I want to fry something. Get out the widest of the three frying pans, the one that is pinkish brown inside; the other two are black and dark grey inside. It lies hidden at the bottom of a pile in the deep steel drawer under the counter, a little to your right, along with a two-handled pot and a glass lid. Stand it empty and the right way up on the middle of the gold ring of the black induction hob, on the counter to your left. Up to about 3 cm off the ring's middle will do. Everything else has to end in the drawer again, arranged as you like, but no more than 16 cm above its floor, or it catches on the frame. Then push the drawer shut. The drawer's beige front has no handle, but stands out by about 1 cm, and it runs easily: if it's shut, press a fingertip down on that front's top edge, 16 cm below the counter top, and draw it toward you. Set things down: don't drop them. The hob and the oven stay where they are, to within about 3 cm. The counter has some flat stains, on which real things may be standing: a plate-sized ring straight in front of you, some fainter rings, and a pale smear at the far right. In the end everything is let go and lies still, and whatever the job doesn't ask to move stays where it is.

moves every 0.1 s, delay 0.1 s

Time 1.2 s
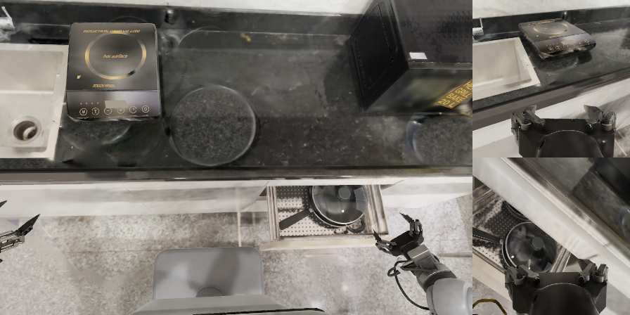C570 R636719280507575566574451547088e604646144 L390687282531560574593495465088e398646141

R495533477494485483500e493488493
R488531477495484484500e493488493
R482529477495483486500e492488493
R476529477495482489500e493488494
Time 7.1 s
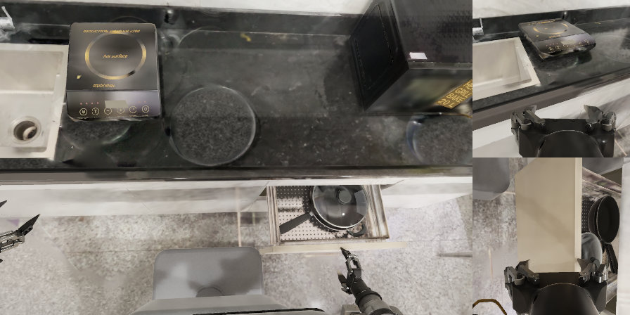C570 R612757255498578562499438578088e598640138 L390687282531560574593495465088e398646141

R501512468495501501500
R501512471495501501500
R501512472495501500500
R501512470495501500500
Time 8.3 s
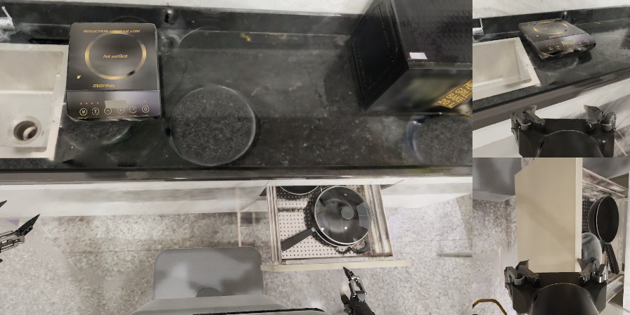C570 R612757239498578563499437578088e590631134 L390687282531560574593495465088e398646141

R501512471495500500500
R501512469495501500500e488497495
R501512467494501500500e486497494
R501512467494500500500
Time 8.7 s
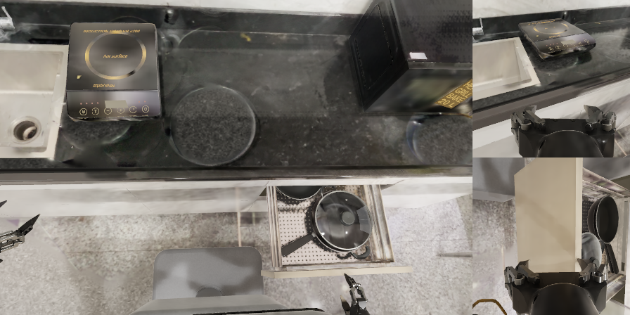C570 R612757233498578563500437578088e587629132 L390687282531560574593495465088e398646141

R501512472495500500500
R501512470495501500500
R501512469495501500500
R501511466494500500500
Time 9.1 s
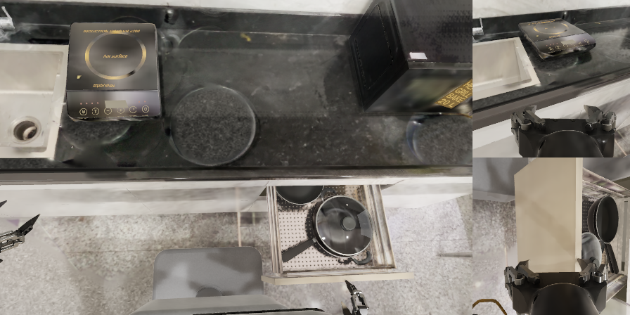C570 R612757229498578563499437578088e584628131 L390687282531560574593495465088e398646141

R501512466494500500500
R501512470495500500500
R501512471495501500500
R501512469494501500500
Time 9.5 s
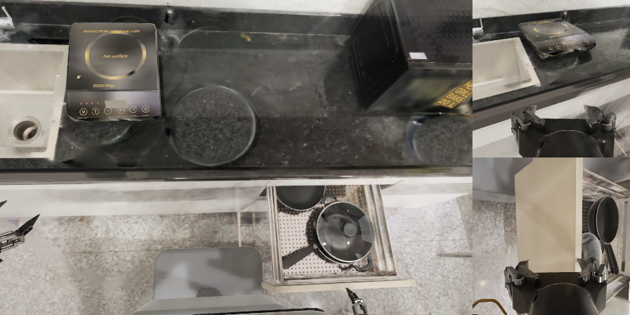C570 R613757224498578563499437578088e583626131 L390687282531560574593495465088e398646141

R501511466494501500500
R502511465494500500500
R501512469495500500500
R501512470495501500500
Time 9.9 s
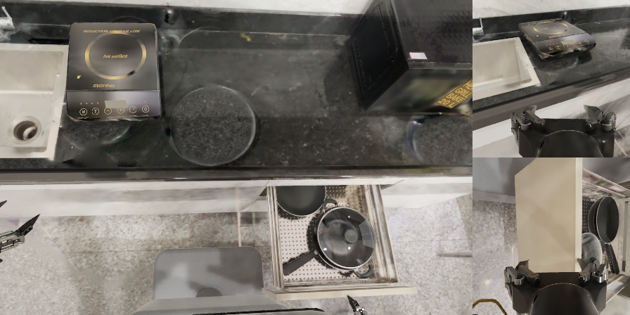C570 R613757218498578563499437578088e581624130 L390687282531560574593495465088e398646141

R501512469495501500500
R502511466494500500500
R502511468494500500500
R502511468494501500500
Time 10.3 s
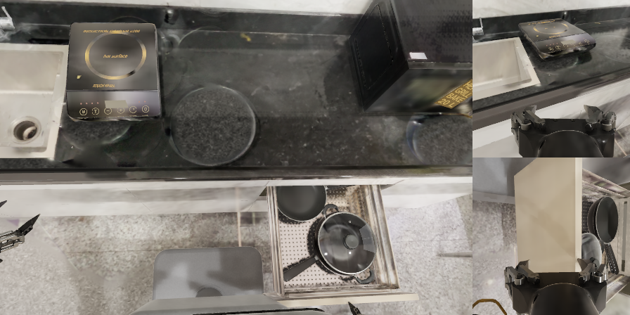C570 R613757213497578563500437578088e580622130 L390687282531560574593495465088e398646141

R502512468495501499500
R502512472494500499500
R501511475494500500500
R501511478494500500500
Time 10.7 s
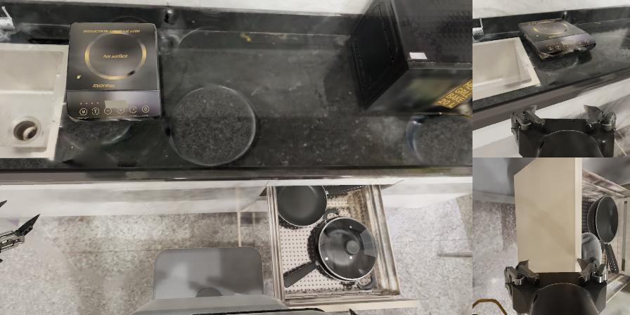C570 R613757209498578563500437578088e579621130 L390687282531560574593495465088e398646141

R501501480494500499500
R501490484494500499500
R501473505496500500500
R500458536
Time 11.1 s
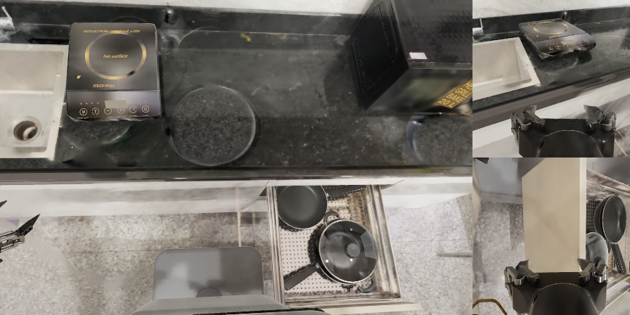C570 R613755204498581558500442581088e578616131 L390687282531560574593495465088e398646141

R497454547
R495455546
R496455545e487487500
R496455545e483495497
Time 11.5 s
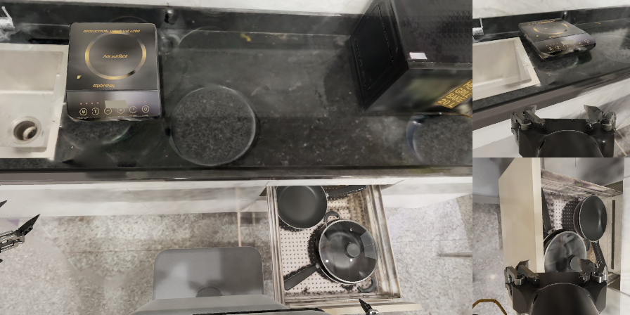C570 R613738219498582558501442582088e577606133 L390687282531560574593495465088e398646141

R498471530
R497490513
hold
hold
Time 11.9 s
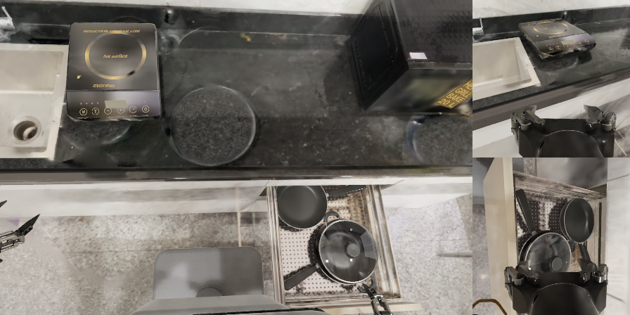C570 R613729228498581559500441581088e574605132 L390687282531560574593495465088e398646141

hold
R501500501500501500500e500501500
R504501503501503501500e503502500
R507504505501505503500e509504501
R511508506501507505500e516506503
R515511506500509506500e520508504
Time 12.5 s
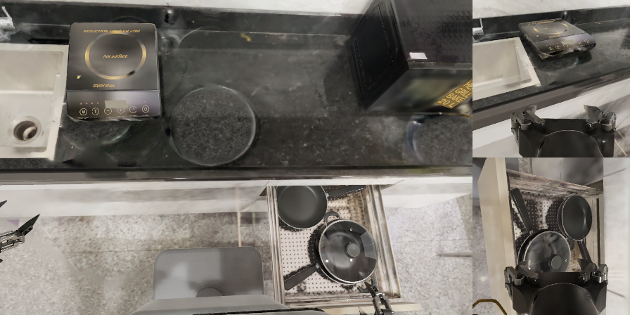C570 R614730230498580560506440580088e576606133 L390687282531560574593495465088e398646141

R518514507500511507500e523509505
R520516508500513508500e527510507
R521518508499515510500e529511509
R521521509498515511500e531513511
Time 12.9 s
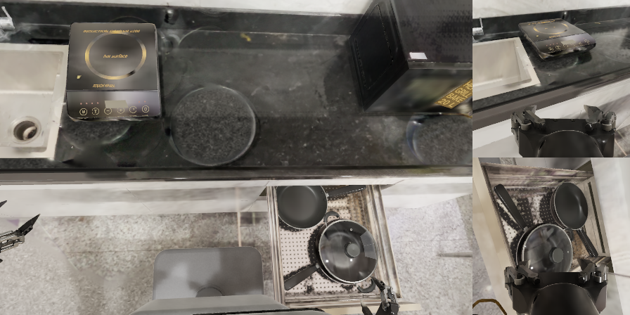C570 R622735234500580560527442577088e586610135 L390687282531560574593495465088e398646141

R520523510497515512500e533514513
R519524510497516513500e533515515
R518524511496516513500e533515517
R516525511495516514500e533515519
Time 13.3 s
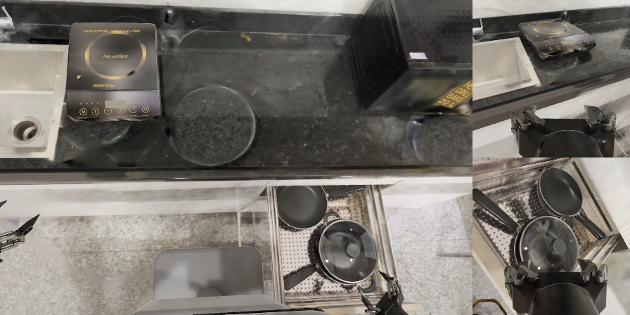C570 R630745239498582557557454568088e601616142 L390687282531560574593495465088e398646141

R513523513496515514500e532514521
R511522513495514514500e530514522
R509520514495513514500e528513523
R506517517495512514500e526512523
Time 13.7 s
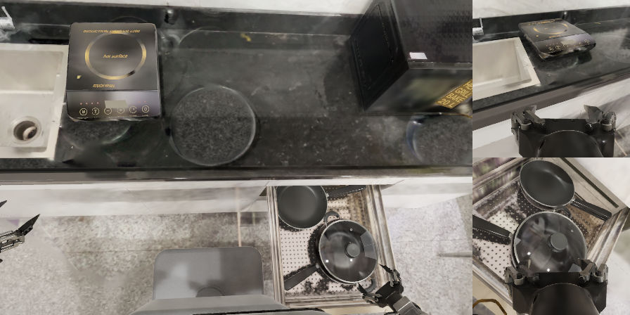C570 R633753244493584553576470558088e612621149 L390687282531560574593495465088e398646141

R504516516495512513500e523511523
R502512517496510512500e521510522
R501510515496509511500e517508520
R501507514497507509500e514507518
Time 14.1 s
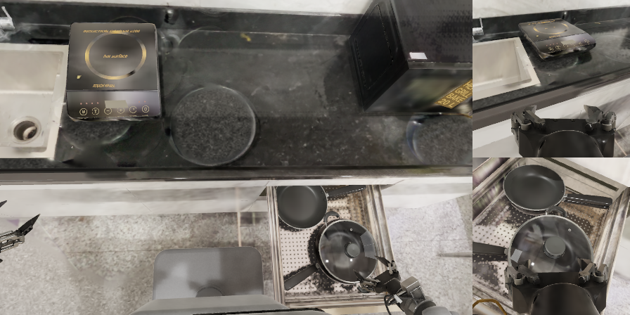C570 R634759252484585549589492544088e621625159 L390687282531560574593495465088e398646141

R500505512498506508500e511505515
R500504509498504506500e508504511
R501503505498502503500e505502507
R501501502e502501503
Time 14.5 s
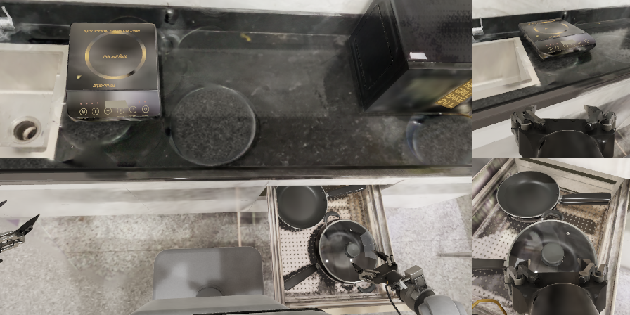C570 R633760256479585548592500539088e625627163 L390687282531560574593495465088e398646141

hold
hold
hold
hold
R500501501500500500478
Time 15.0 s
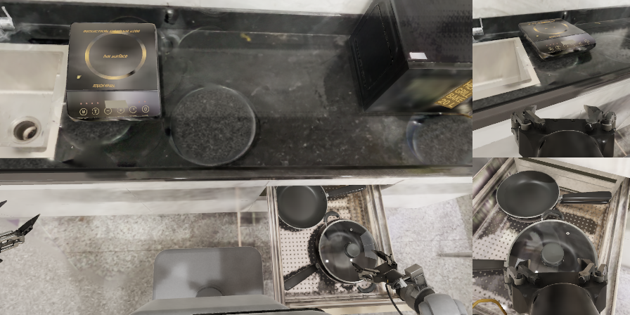C570 R633760256479585548592501539088e625627164 L390687282531560574593495465088e398646141

R500503502500500500478
R499505502500500500484e497511495
R499505502e496512494
R498504502
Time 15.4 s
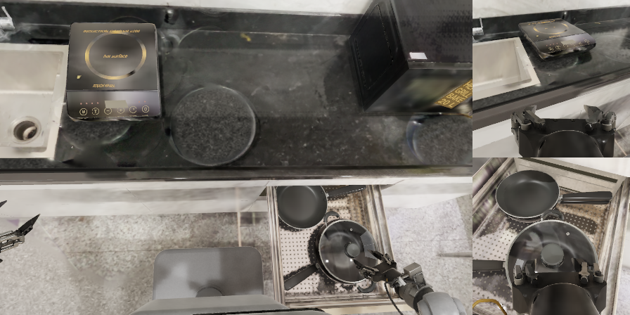C570 R633762257479585548592501539067e625629164 L390687282531560574593495465088e398646141

R498504502
R498505501
R499505501
R499505501
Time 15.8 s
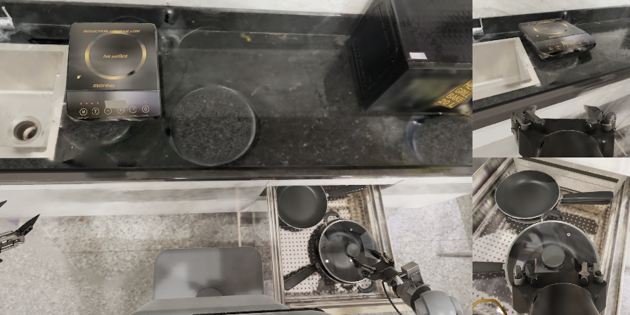C570 R632763258479585548592501539067e625631163 L390687282531560574593495465088e398646141

R500505502
R499505502
R499505502e500505500
R499505501
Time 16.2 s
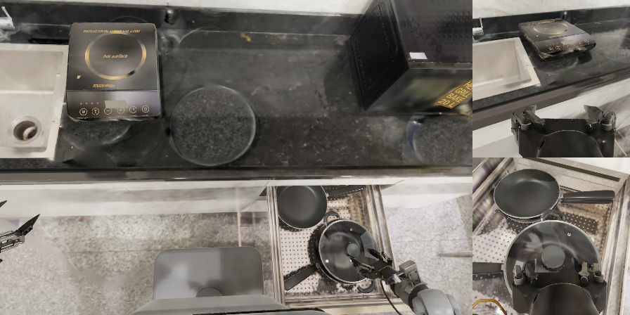C570 R632765259479585548592501539067e626633165 L390687282531560574593495465088e398646141

R499505501
R499505501
R499504502
R499504502
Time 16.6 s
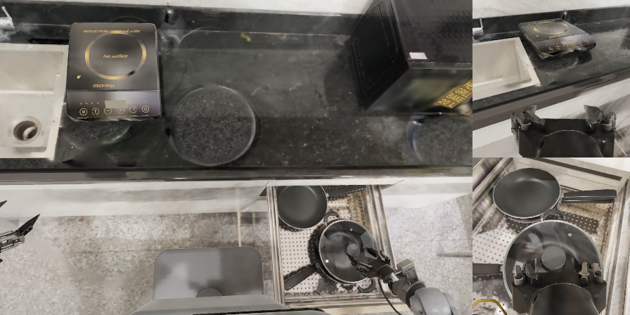C570 R631766260479585548592501539067e626634165 L390687282531560574593495465088e398646141

R499505501
R499505502
R500505502
R499505502
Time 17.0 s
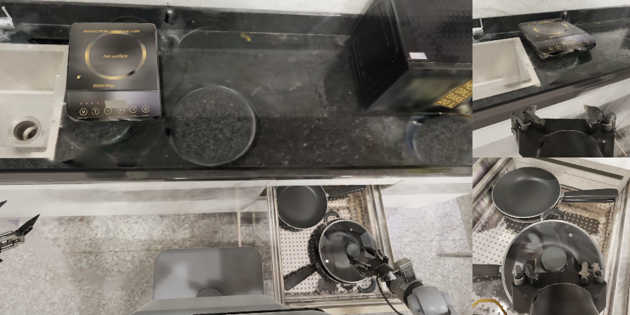C570 R631768260479585548592501539067e627635166 L390687282531560574593495465088e398646141

R499505502
R499505502
R500504502
R500502501
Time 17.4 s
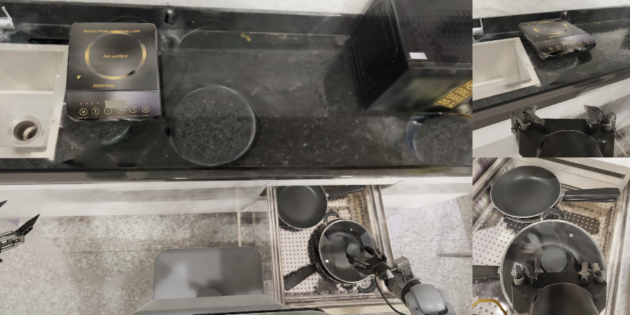C570 R630770261479585548592501539067e628636167 L390687282531560574593495465088e398646141

hold
hold
hold
R500500500500500500460
R500500499500500500460
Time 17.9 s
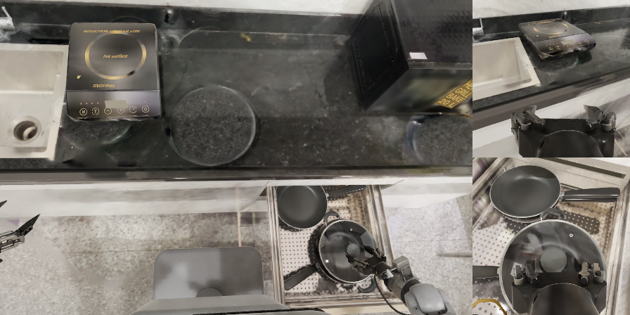C570 R630770261479585548592501539062e628636168 L390687282531560574593495465088e398646141

R500500499500500500460
R500500500500500500460
R500500500500500500460
R500500500500500500460
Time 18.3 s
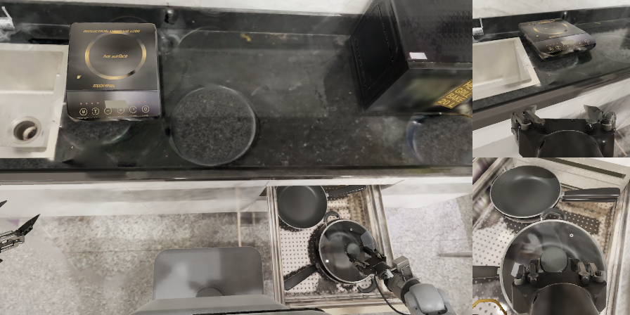C570 R630770261479585548592501539054e628636167 L390687282531560574593495465088e398646141

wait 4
R498487502
R496473505
R490467516
R485469523
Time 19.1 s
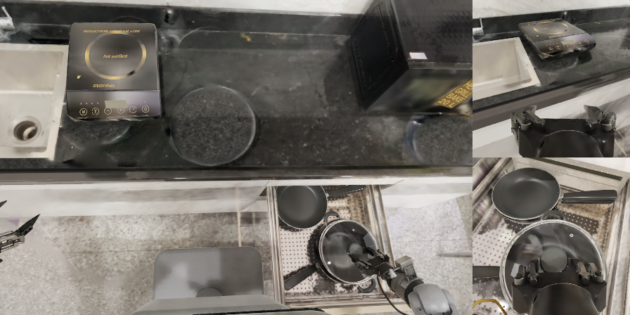C570 R630763262480586547593501538054e627633165 L390687282531560574593495465088e398646141

R488481517
R493491508
R498498501
R498498502
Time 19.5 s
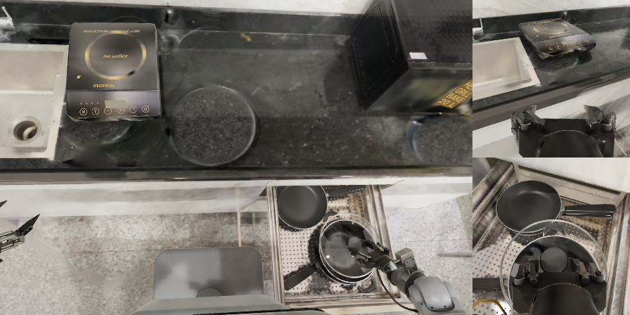C570 R627758266479586547592501538054e626632165 L390687282531560574593495465088e398646141

R499498503
R499497503
R499498502
R499498502
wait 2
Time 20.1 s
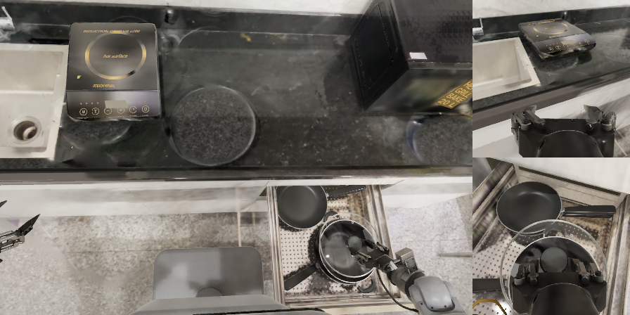C570 R627758266479585548592501539054e626632165 L390687282531560574593495465088e398646141

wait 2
R496500508501500500490e503501504
R484501528503500501490e512502520
R467502552504500503490e524502542
R452503566504499504490e530502561
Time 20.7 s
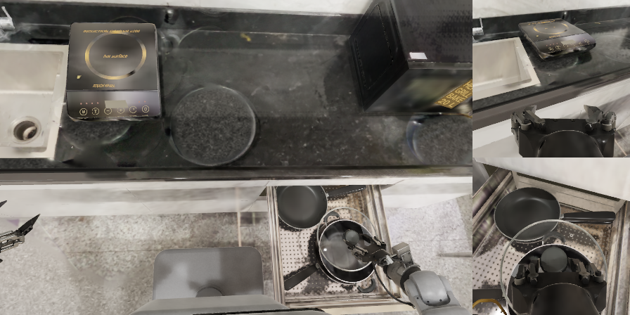C570 R621758278479583551593501537054e631632175 L390687282531560574593495465088e398646141

R445506566503499503490e529501574
R443510556500500501490e523499581
R446513542497500499490e515497581
R455513527495500497490e507495573
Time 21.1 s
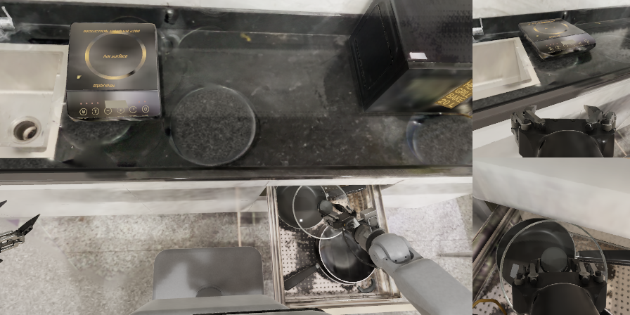C570 R603761300478582553593502535054e639632199 L390687282531560574593495465088e398646141

R469511515495500496490e501494558
R482508505497500497490e499496535
R493504501e499498515
R499502499
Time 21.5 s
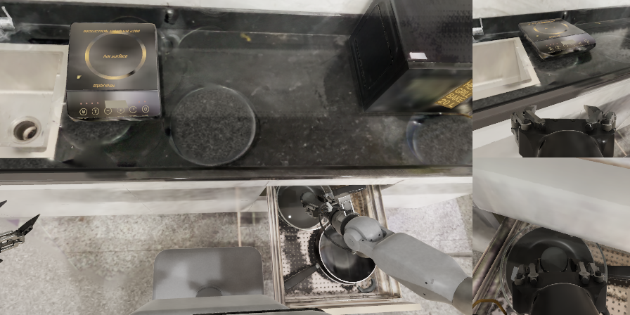C570 R592764306481585549594501535054e640631220 L390687282531560574593495465088e398646141

hold
hold
hold
R500502501
R499504502
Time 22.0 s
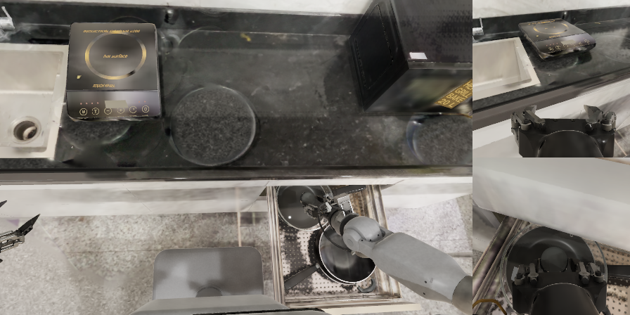C570 R591764306481585549594501535054e640630221 L390687282531560574593495465088e398646141

R499505502
R501506501
R501505501
R501505501
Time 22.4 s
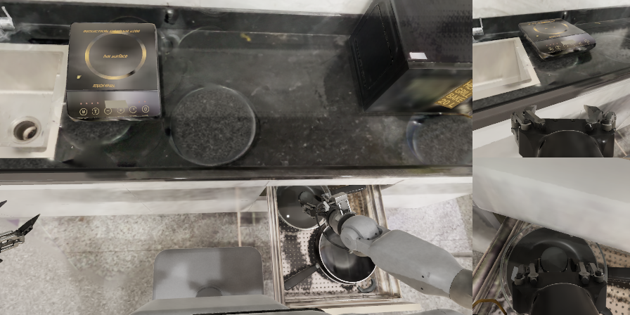C570 R590766307481585549594501535054e640630225 L390687282531560574593495465088e398646141

R500506501
R500506501
R501506500
R501506500
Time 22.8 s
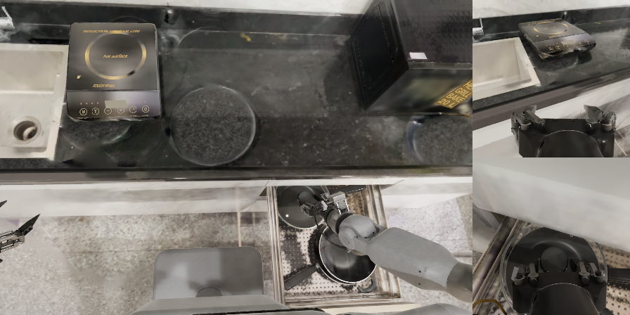C570 R590768308481585549594501535054e639630229 L390687282531560574593495465088e398646141

R501506500
R501506500
R501506500
R501505500
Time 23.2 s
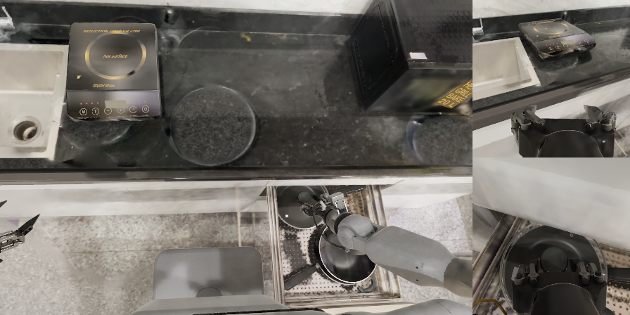C570 R590770308481585549594500535054e639630232 L390687282531560574593495465088e398646141

R501505500
R501506500
R501506500
R500500500
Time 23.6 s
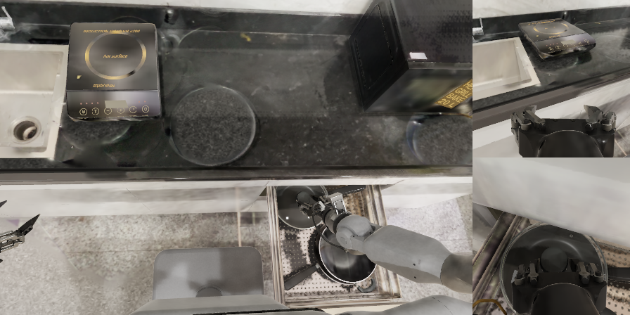C570 R590771308481585549594500535054e638631234 L390687282531560574593495465088e398646141

R500500500
hold
hold
hold
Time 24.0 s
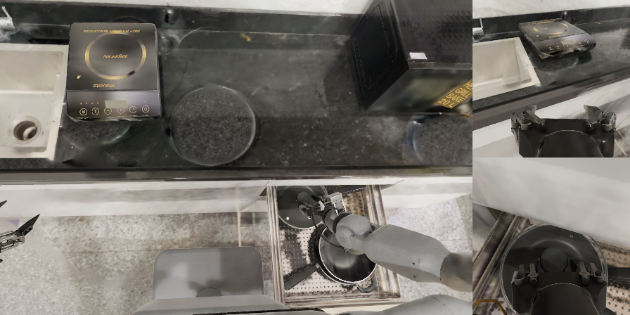C570 R590771308482585549594500535054e638631235 L390687282531560574593495465088e398646141

hold
R500501500500500500514
R500501500500500500512
R500501499500500500511
R502501498
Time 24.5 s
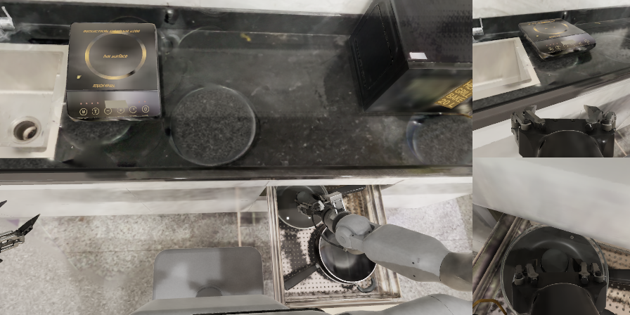C570 R589771309481585550594500535064e638631235 L390687282531560574593495465088e398646141

R502501498
R501501498
hold
R502494495
R504487492
R505477484
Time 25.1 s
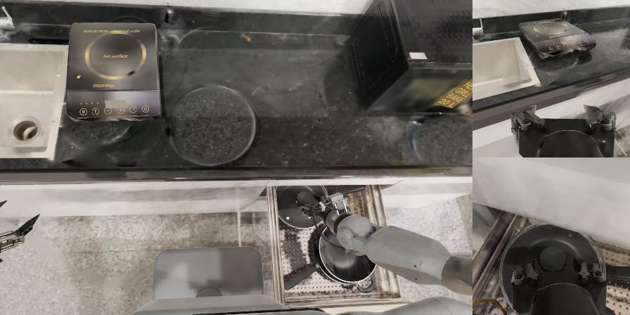C570 R591770307482585549594500535065e638631229 L390687282531560574593495465088e398646141

R507470478
R508468475
R508467478
R504479489
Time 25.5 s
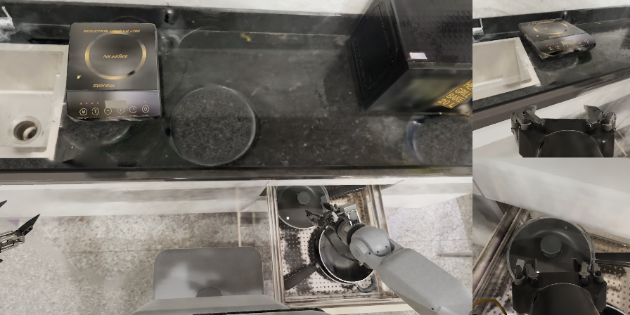C570 R595760297482586548594500535065e640633203 L390687282531560574593495465088e398646141

R499492498
R497497502
R498498501
R498499501
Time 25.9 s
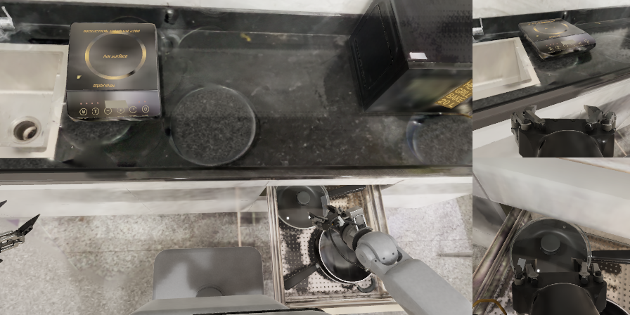C570 R596756295482585549594500534065e638635193 L390687282531560574593495465088e398646141

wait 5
R497501499e500500502
R489506496499498501500e502500508
R478513489497496501500e504500517
R470519483495494501500e505500525
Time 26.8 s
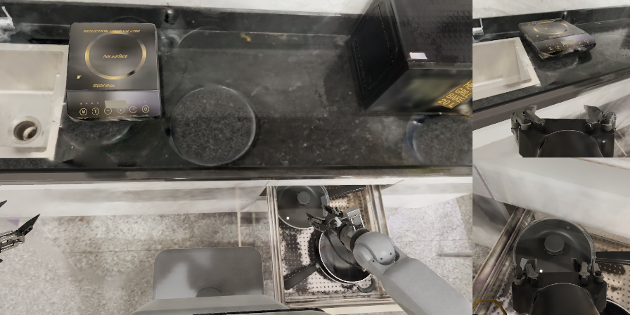C570 R593758294480585548593501536065e639634195 L390687282531560574593495465088e398646141

R465522476493492500500e505498532
R467523470492492499500e504495538
R472523463492491498500e503491542
R481523455491491496500e501488545
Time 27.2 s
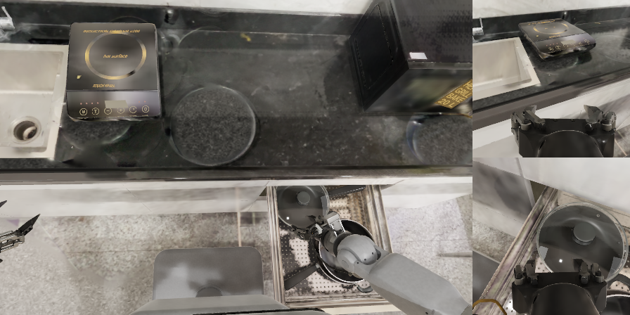C570 R580767284477590538589504546065e640633209 L390687282531560574593495465088e398646141

R494522450490491493500e498484546
R507518447490492491500e495480547
R525512448490492488500e492474546
R536505451491493487500e490473540
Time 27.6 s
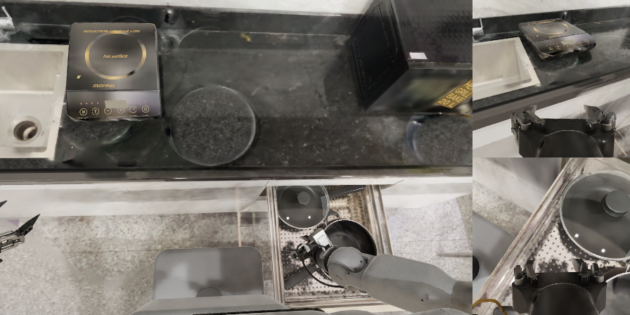C570 R580775264483596523583501556065e639626227 L390687282531560574593495465088e398646141

R544499458493495487500e488473534
R549494461493497487500e487473529
R549490468494498487500e488476524
R543488476496498488500e489480519
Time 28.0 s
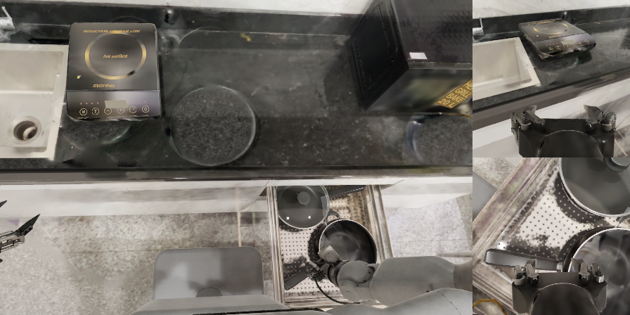C570 R598774248501599512579492561065e635616241 L390687282531560574593495465088e398646141

R533490482497499491500e491485513
R520493489498499495500e495491507
R508497496e498496502
R502499500
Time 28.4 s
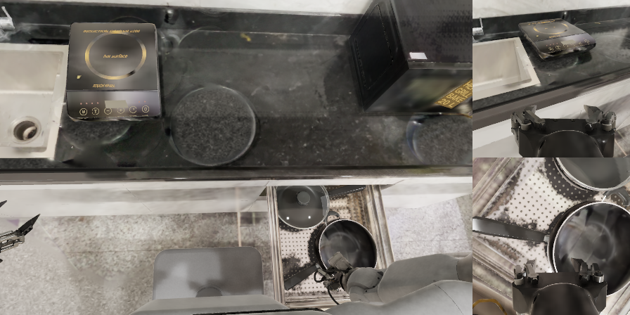C570 R610770242511599509576486563065e631610246 L390687282531560574593495465088e398646141

hold
hold
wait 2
R500502500500500500460
R500504501500500500460
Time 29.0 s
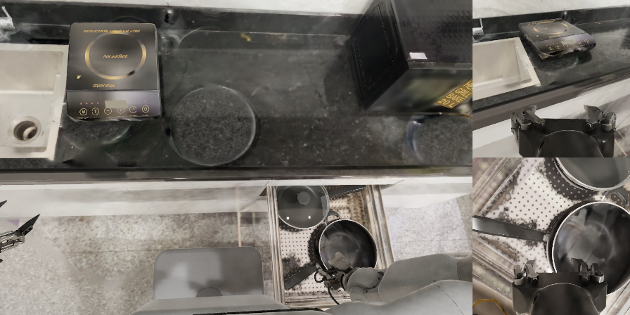C570 R610770242511599509576485563060e631610245 L390687282531560574593495465088e398646141

R501505501500501500460
R501506501500500500477
R501506500500500500489
R501505501
